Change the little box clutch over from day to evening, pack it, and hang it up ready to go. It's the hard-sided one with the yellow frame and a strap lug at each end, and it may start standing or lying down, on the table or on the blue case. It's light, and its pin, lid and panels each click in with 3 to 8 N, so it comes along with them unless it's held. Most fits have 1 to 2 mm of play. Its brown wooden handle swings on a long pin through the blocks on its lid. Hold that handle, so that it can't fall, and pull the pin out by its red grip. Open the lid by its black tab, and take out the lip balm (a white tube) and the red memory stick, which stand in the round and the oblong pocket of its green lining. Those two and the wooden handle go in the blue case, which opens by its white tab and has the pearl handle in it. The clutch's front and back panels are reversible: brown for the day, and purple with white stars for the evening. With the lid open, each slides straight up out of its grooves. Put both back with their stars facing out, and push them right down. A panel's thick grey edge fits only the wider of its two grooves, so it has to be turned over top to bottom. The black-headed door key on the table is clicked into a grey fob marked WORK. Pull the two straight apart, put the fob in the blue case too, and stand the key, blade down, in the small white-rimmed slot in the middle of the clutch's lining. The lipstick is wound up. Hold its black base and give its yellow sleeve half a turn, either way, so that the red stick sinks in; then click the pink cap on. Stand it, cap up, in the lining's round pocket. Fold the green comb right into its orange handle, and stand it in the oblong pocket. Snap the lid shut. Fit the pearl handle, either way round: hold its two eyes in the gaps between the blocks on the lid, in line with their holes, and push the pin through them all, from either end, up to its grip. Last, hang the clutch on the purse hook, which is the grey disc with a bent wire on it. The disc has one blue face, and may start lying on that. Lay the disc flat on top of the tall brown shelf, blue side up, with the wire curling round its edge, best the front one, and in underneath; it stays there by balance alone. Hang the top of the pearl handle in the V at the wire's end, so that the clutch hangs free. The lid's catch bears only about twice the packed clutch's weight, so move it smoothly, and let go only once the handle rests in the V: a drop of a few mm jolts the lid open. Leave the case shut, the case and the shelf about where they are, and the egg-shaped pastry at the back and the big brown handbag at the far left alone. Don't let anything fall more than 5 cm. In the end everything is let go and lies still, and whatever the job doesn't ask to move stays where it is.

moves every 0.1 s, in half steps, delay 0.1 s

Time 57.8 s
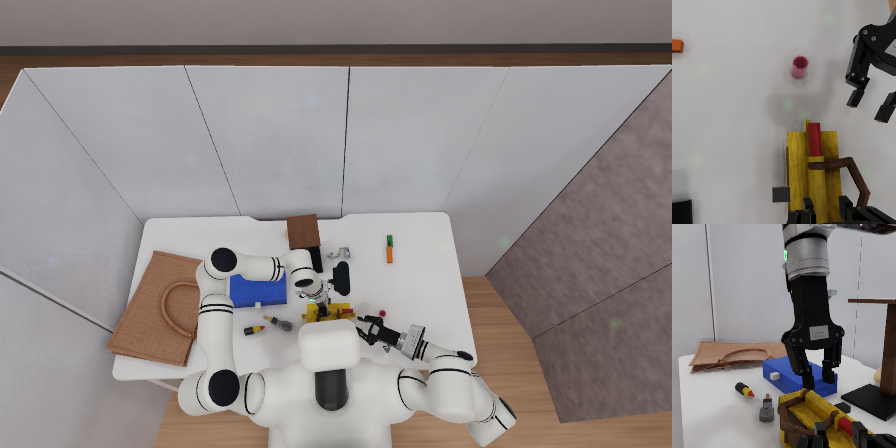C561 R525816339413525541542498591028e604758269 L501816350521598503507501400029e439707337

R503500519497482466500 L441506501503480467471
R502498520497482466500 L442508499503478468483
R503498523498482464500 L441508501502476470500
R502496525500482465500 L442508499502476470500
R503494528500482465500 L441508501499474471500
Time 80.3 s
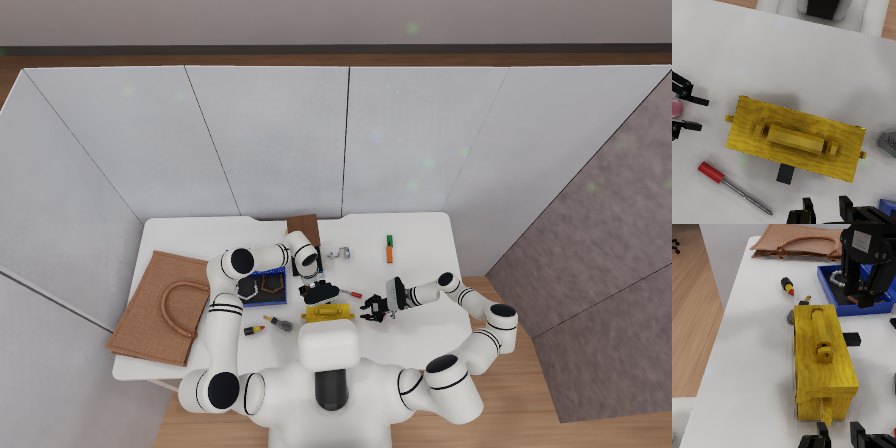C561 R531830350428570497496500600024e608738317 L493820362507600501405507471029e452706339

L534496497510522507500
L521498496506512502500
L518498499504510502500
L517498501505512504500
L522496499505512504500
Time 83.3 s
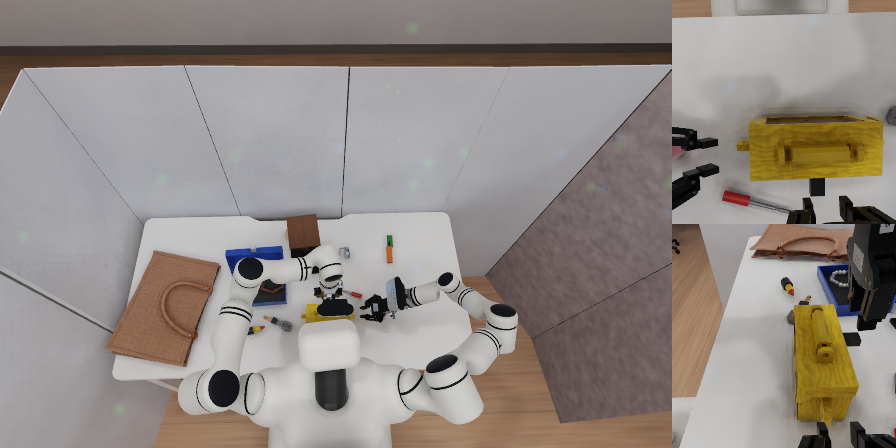C561 R531830350428570497496500600024e608738317 L503819361499599510400499497029e457719338

hold
hold
R485512500 L499518502
R473524497500502500500 L499532502
R467524495 L499534502
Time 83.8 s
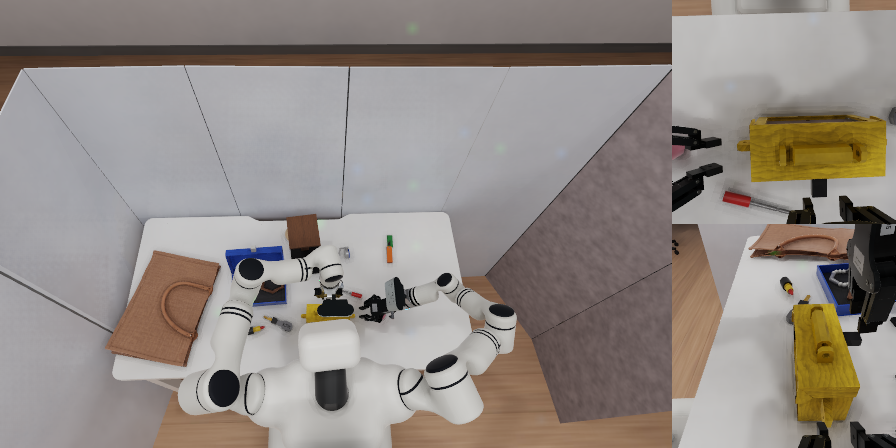C561 R529831350428570497497500600024e607739318 L503821361499599511400500497029e457720337

R473520497 L501528503499502497500
R485512500 L501518503
R487510501 L499514502
R488512502 L501514503
R488512502 L499514502
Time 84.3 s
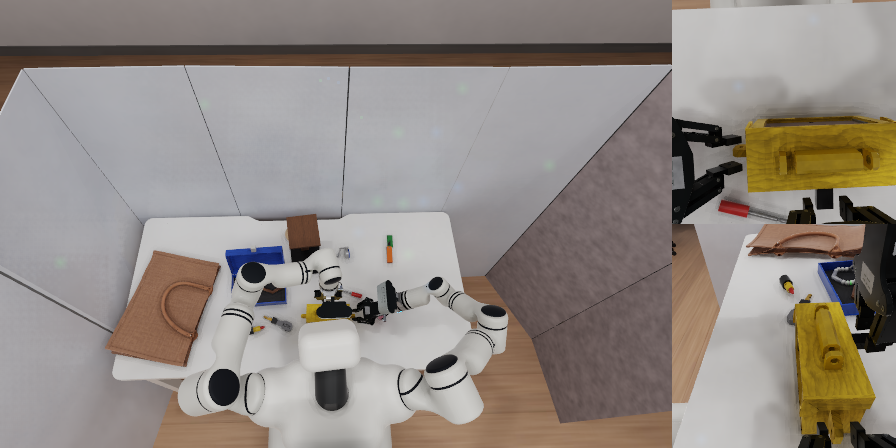C561 R524835349428569498498501600024e604743318 L503827361500600510400500498029e458724337

R488510502 L499514502
R489510500 L501514503
R489512500 L500514504
R493508501 L501510503
R495504502 L499504502
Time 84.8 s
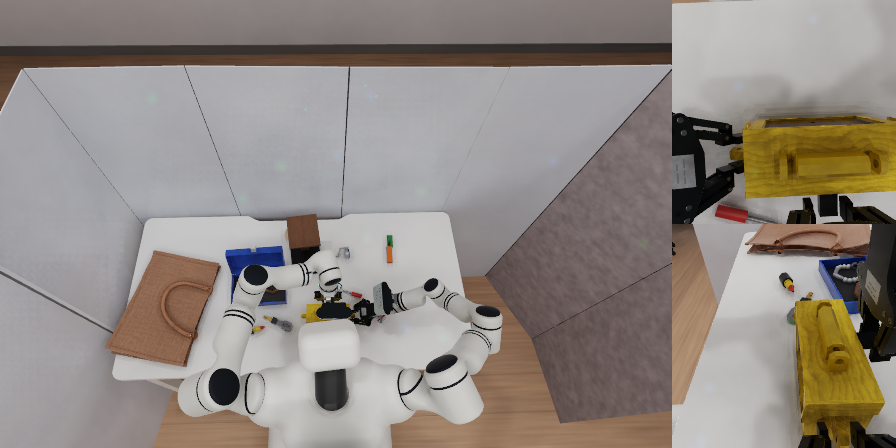C561 R522838349428569498498501600024e601745318 L503830361500600510400500498029e459726336

hold
R499500502503500499476 L499500502502500501470
R499500502503500499476 L501500503502500501470
R500498500502500501487 L502500501500500500483
R502500501500500500494 L502500501500500500485
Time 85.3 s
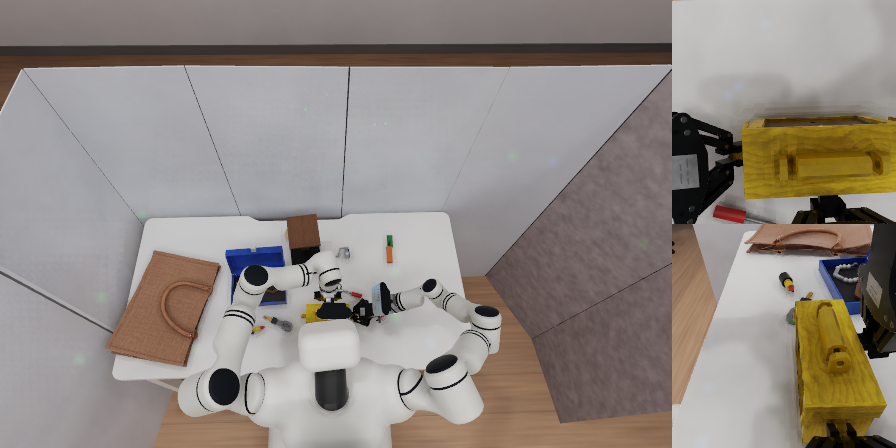C561 R521838349428570498498500600008e601745318 L503831362500599510400500497016e459726336

R502500501500500500494 L502500501500500500485
R502500501500500500494 L500500500500500500485
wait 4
L499490497
L501480494496500498490
L500468485494500499490
L500460478491500501490
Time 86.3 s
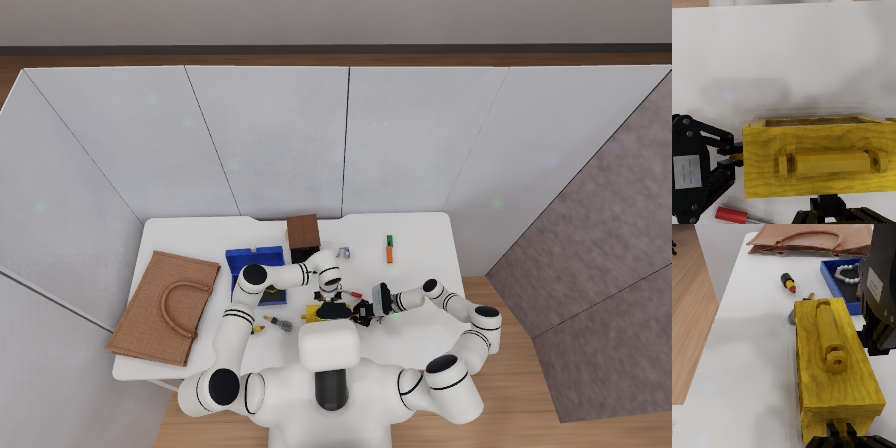C561 R521838349428569498497501600008e601745318 L503828360500600509400500497016e458725336

L503458468489500500508
L501460461489500500500
L500464454489500500500
L501470451489500500500
L501478446489502500500
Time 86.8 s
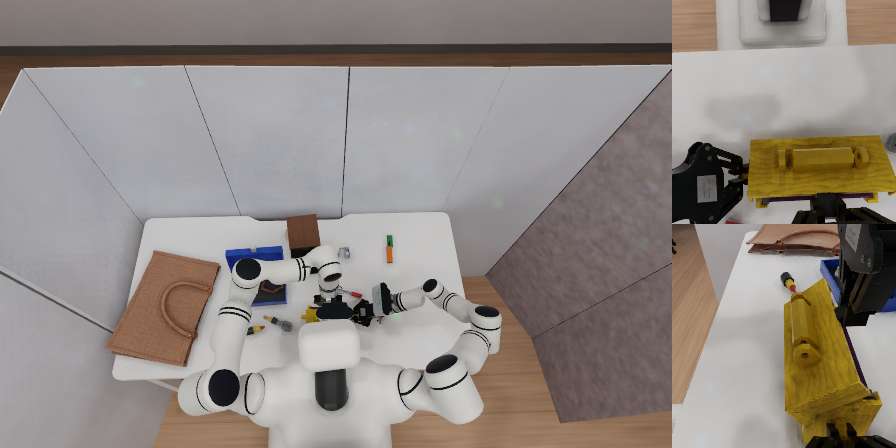C561 R521838349428569498497500600008e601745318 L503819352500600500400500497016e456720338

L501486442487502499500
L502496440487500499500
L500502444489500500500
L499504461491502501500
L499508467491500501500
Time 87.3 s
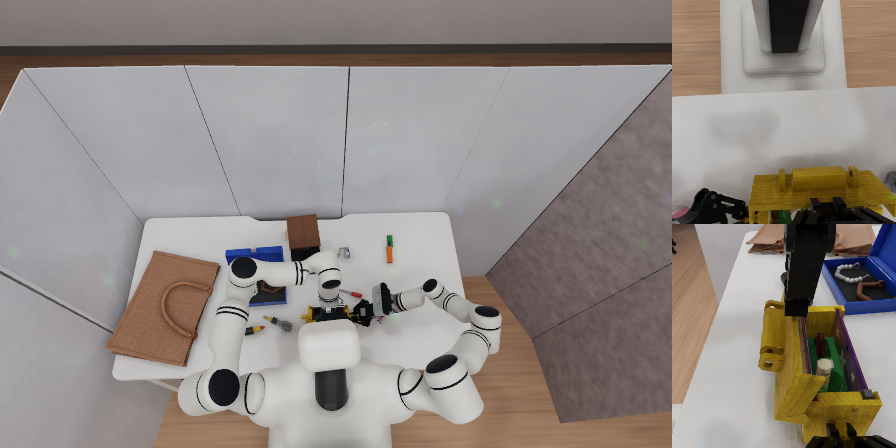C561 R521838349428569498497500600008e601745318 L504817339501600492400500497016e454719338

L501512468494500499500
L501512468494500499500
L499510471
L500510480496500500500
L499510482
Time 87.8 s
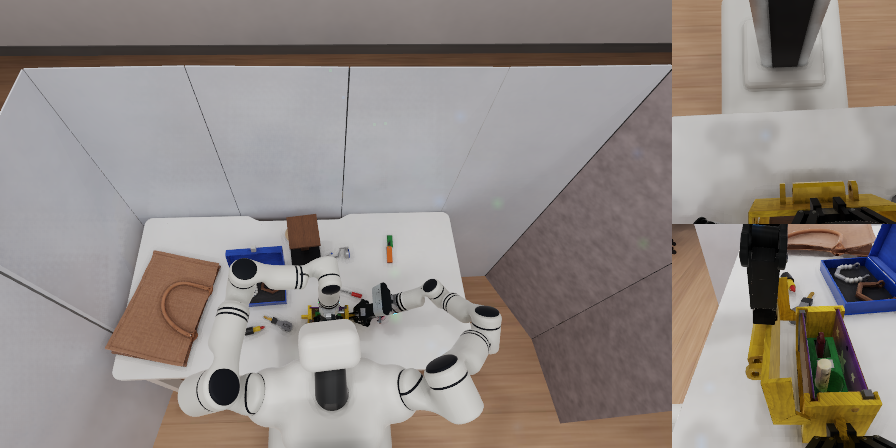C561 R521838349428569498497500600008e601745318 L504819333501599488400500497016e454721338

L500510485496500500500
L500512485
L500512485496500500500
L499508491
L500504496
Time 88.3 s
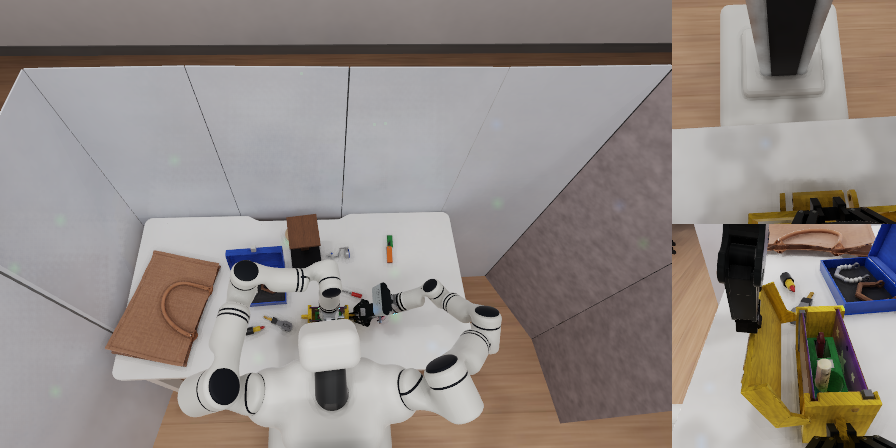C561 R521838349428569498497500600008e601745318 L504821329500599485400500497016e454723337

hold
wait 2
R500500500500500500516
R500500500500500500516
R498500499500500500512
R499498493
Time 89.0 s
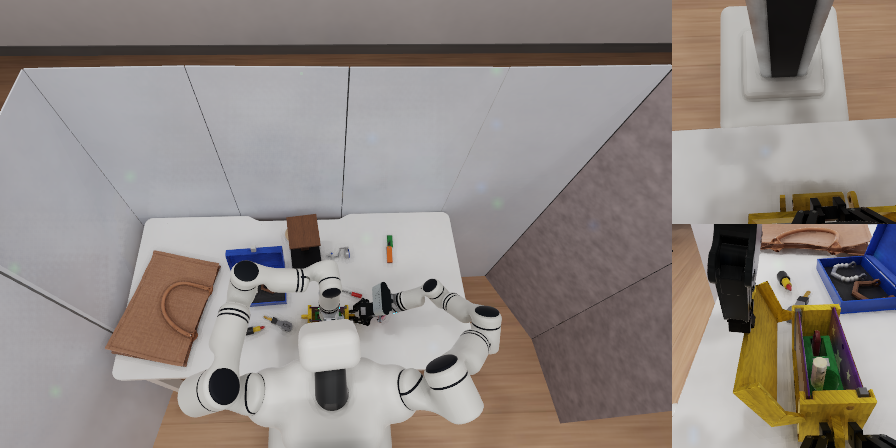C561 R522838350428570499498500600021e601745318 L504821329501599484400500497016e454723337

R498498495
R498498495
R498498495
R517480496 L499496502500500500514
R538462499 L499494502500500500512
R553458503 L502468512503500499508
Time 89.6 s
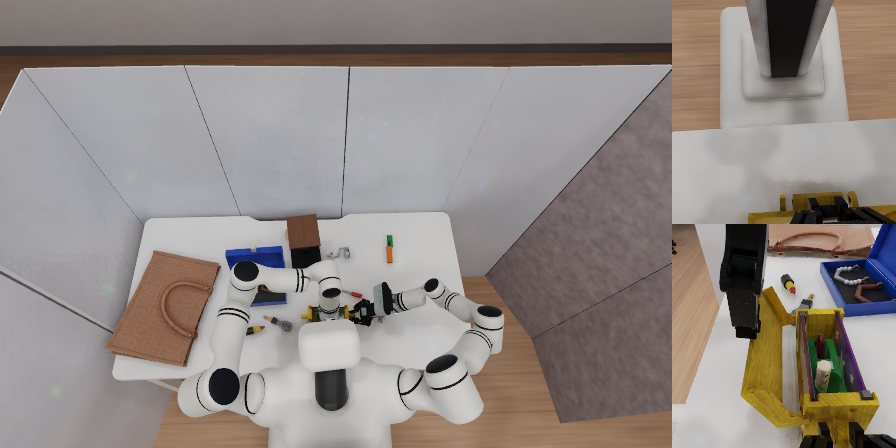C561 R523835349428569498497500600022e603743318 L504821329501599484400500497023e454723337

R557458505 L503442523
R536476502 L514468545511500500495
R516492504 L516504555514500502495
L516518548513502501500
L517516538511502500500
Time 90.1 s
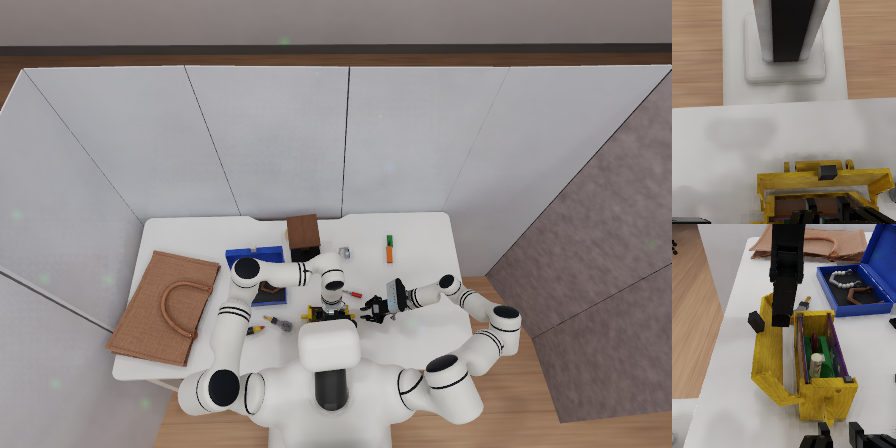C561 R531829349428570498497500600022e609737316 L506817338500600491400500497024e456720338

L513512530509500499500
L510510522506500501500
L507508518
L509506515504502500500
L507504514
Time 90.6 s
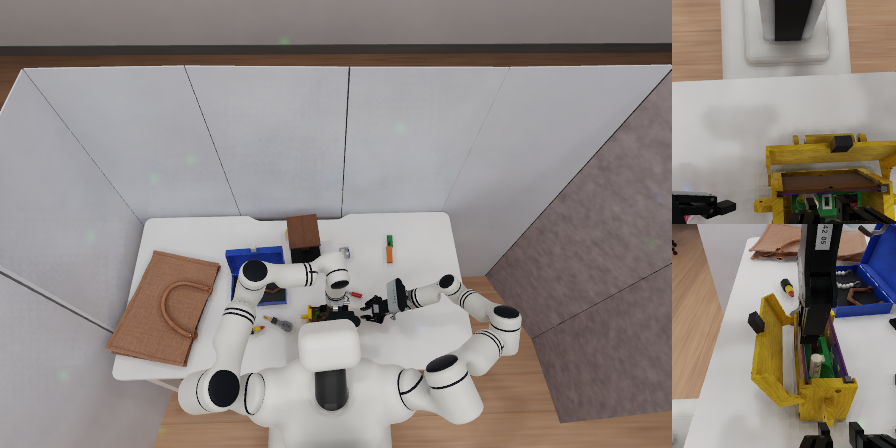C561 R531829349428570498497500600022e609737316 L508820345500600497400500497023e460721337

L508504512504500500500
L507504514
L508502512504502500500
L505500509
L504498502
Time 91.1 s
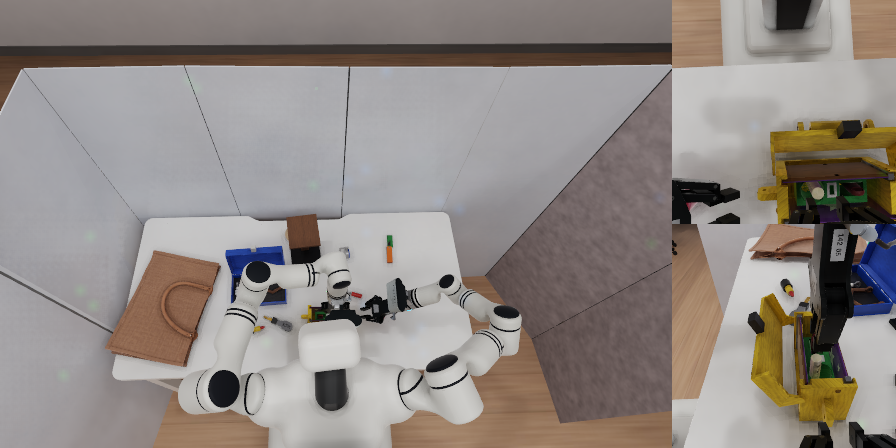C561 R531829349428570498497500600022e609737316 L509822348500600500400500497023e461722336

hold
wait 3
L501516498
L499532497500498500500
L496530494
L497514497
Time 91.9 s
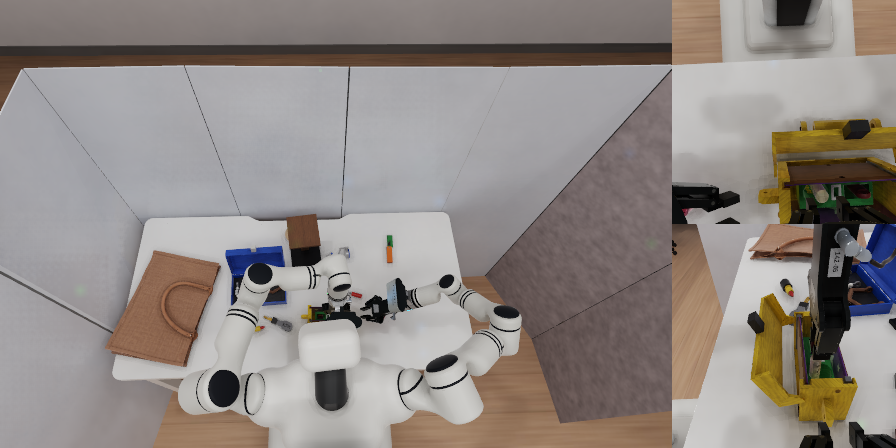C561 R531829349428570498497500600022e609737316 L509825348500600501400500498023e462724336

L500504500
L500512500
L500520500
L499522497
L498512499
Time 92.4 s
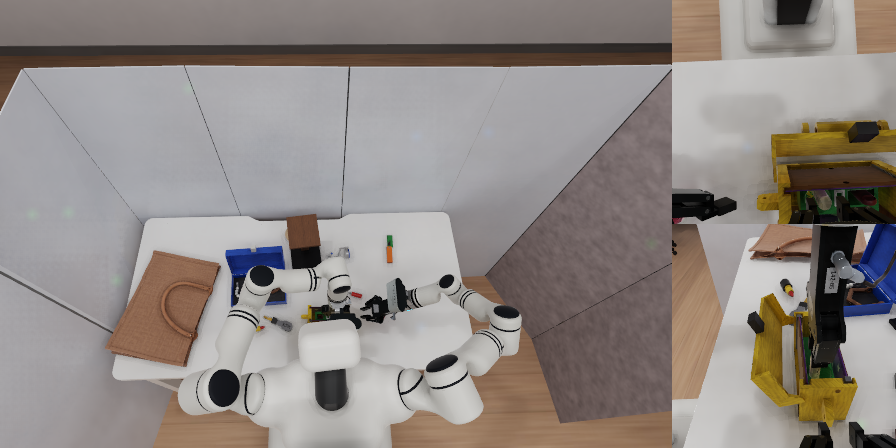C561 R531829349428570498497500600022e609737316 L509828348500600501400500497023e463726335

L499510497
L500514500
L498516499
L498516499
L498512499
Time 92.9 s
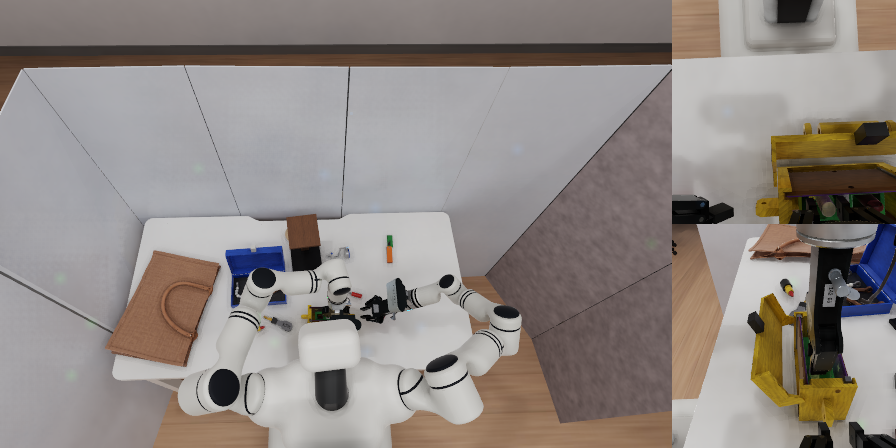C561 R531829349428570498497500600022e609737316 L509831348500600501400500497023e463728335

L498506499
L500504500
L500502500498500499477
L498502499498500499477
L498500499500498500488
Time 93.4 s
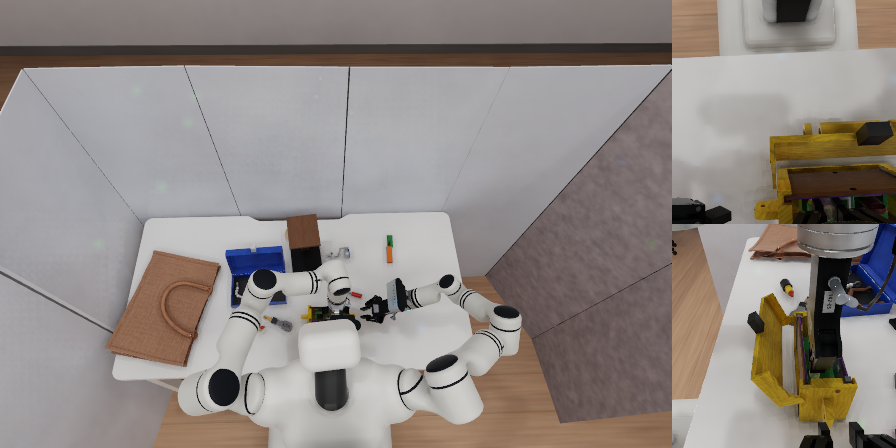C561 R531829349428570498497500600022e609737316 L509833348500600500400500498013e463729334

L501500498500498500488
L501500498500500500488
hold
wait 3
L500472500
L500446500
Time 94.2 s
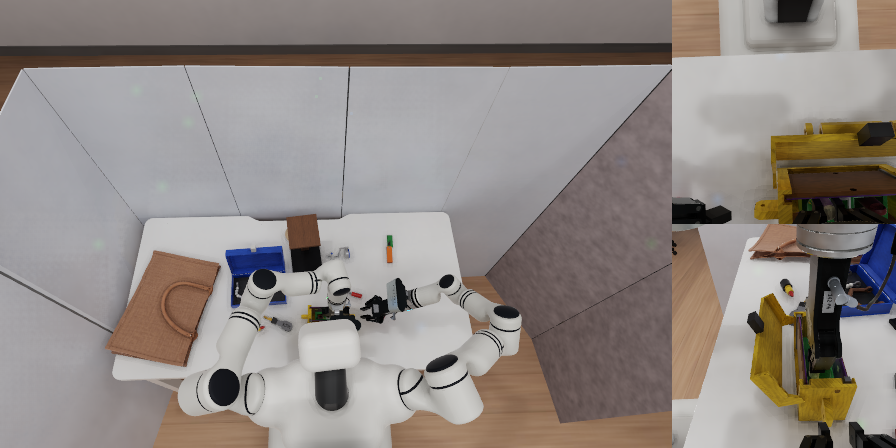C561 R531829349428570498498500600022e609737316 L509832347500600500400500497013e463727335

L500414504
L498396506
L493408510500496496490
L487430514499488493490
L473466517497476488490
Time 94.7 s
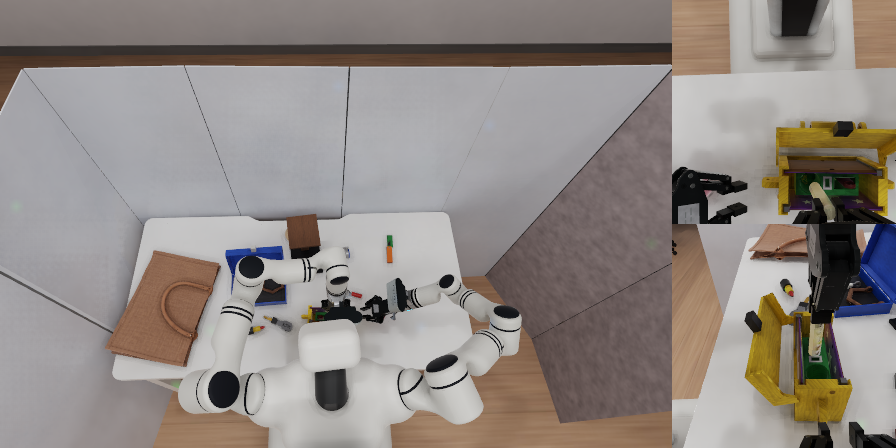C561 R531829349428570498498500600022e609737316 L509812347503600499400503494013e457717338

L469492517496470483490
L462506517495468481490
L467506516494468478490
L464508517493466480490
L465508520493466480490
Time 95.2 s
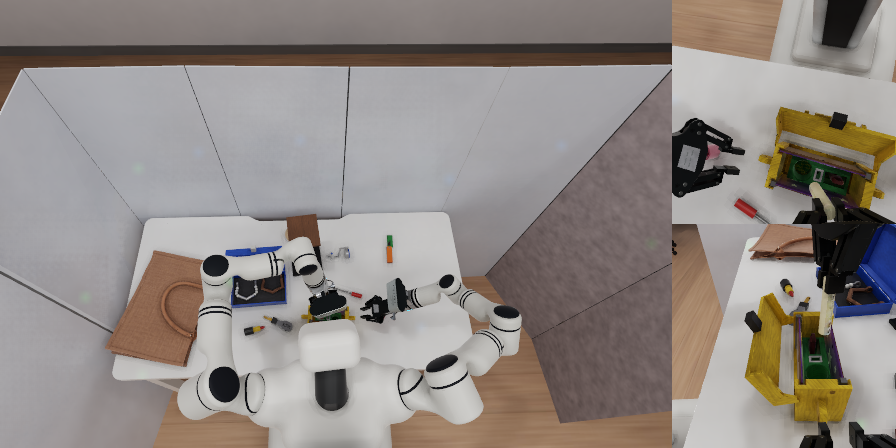C561 R531829349428570498498500600022e609737316 L502810350520598497407518468013e437718337

L466506518495468481490
L464506517495466481490
L465508516493466480490
L462508517493466480490
L464508517493466480490
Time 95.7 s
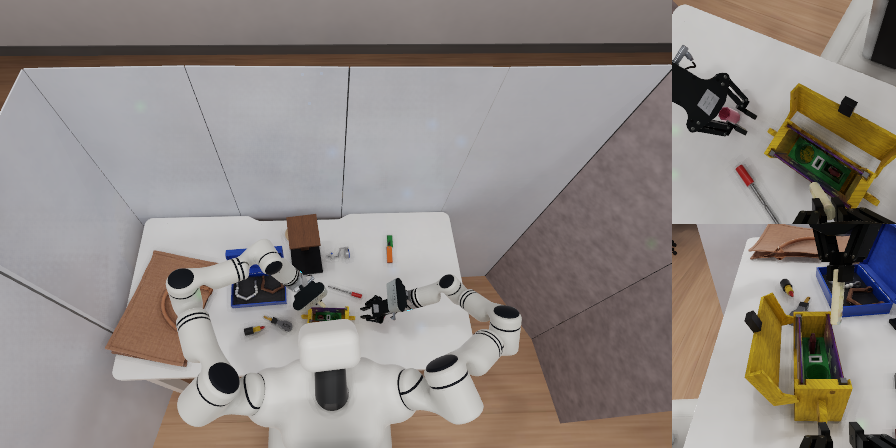C561 R531829349428570498498500600022e609737316 L494812355538593500425531441013e419723329

L464508517493466480490
L465508516493466480490
L463508515493468480490
L463508515493468480490
L462510518493464482490
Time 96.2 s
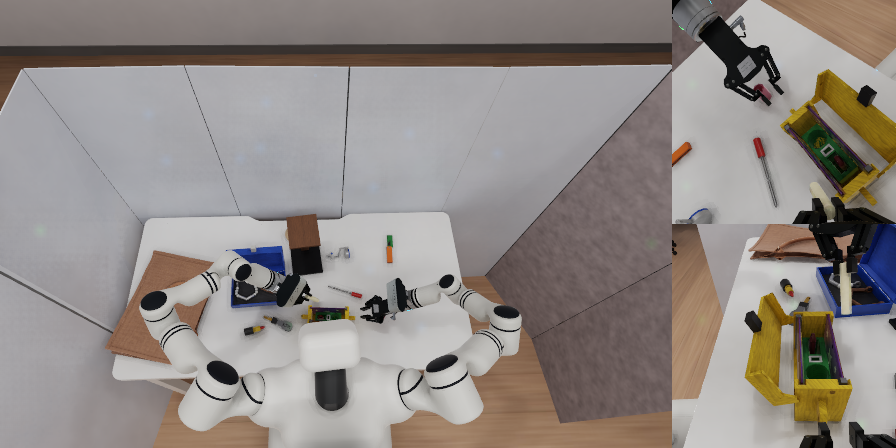C561 R531829349428570498498500600022e609737316 L487813358554584508451539422013e406729317

L462510518493464482490
L462508517495466481490
L461510516493466480490
L461510516493466480490
L462510517493466480490
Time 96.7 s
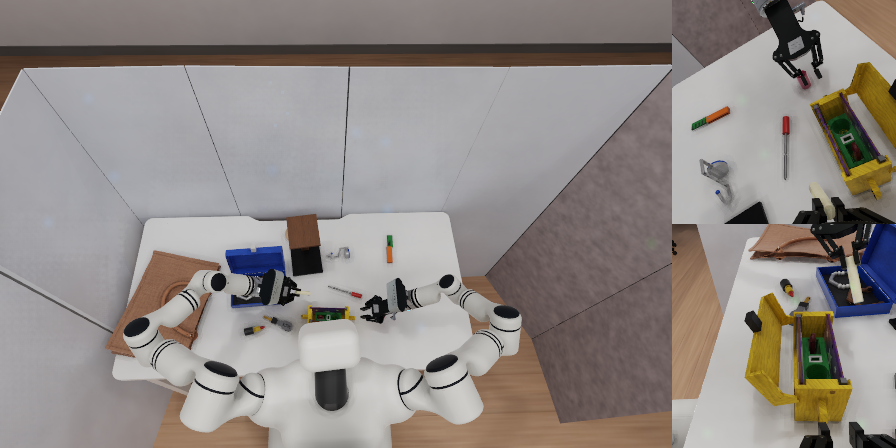C561 R531829349428570498498500600022e609737316 L478814363564574522484540410013e398736303

L465512516492466479490
L465516516491466481490
L465518516493466480490
L465522516493466480490
L464526513492464479490
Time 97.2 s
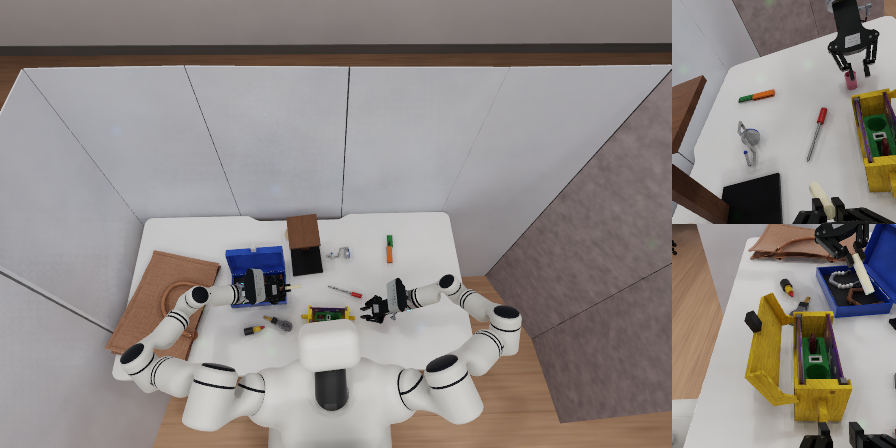C561 R531829349428570498498500600022e609737316 L470817367568563537518535408013e398744291

L466526514493466480490
L466528514493466480490
L466530514492466479490
L466530514492466479490
L467528512492468479490
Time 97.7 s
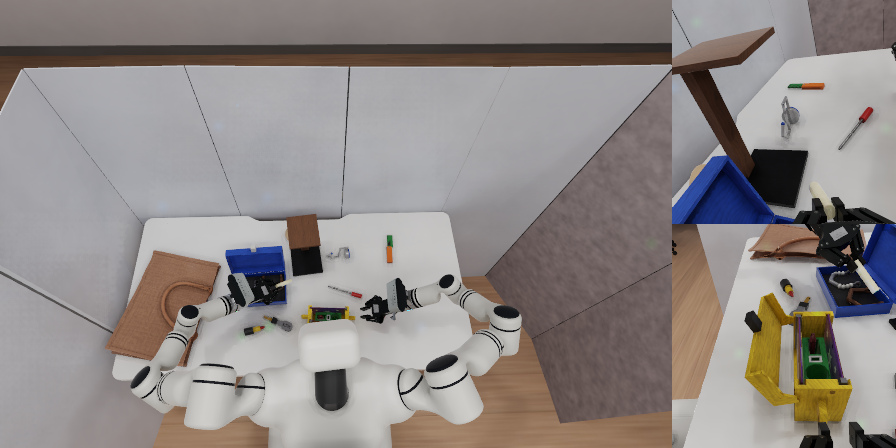C561 R531829349428570498498500600022e609737316 L461823372565554554550523417013e404753281

L469528511492468479490
L469528513494466478490
L469528513494468478490
L472530510493470480490
L478526510494474484490
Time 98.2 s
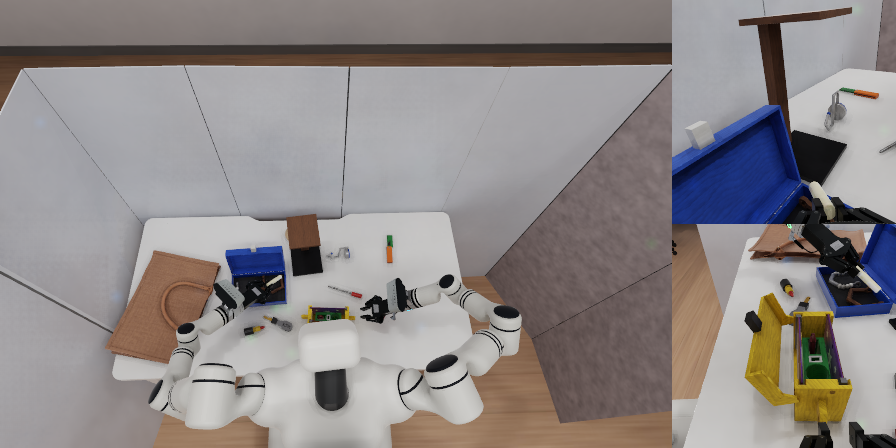C561 R531829349428570498498500600022e609737316 L452830375556546569575507434013e412761276

L487520505494484489490
L492520503498492495490
L497518501
L504516502
L503514503
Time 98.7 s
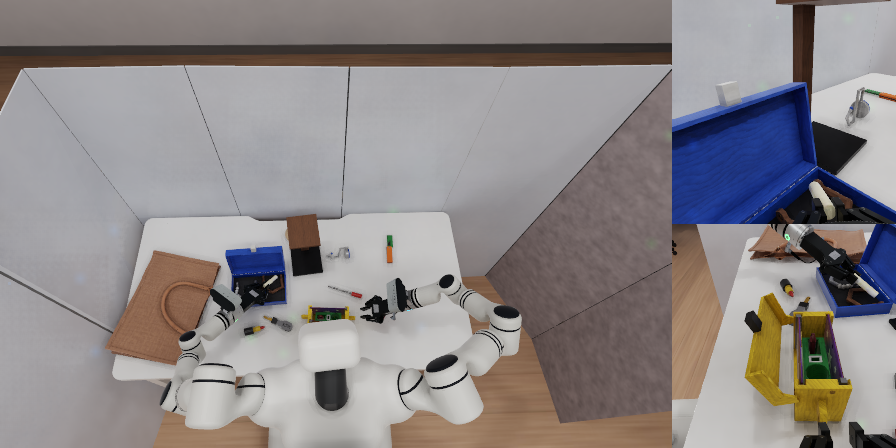C561 R531829349428570498498500600022e609737316 L449835376551544574582501442013e417764277

L503514503499498497490
L504512502
L502512501
L502506501
hold
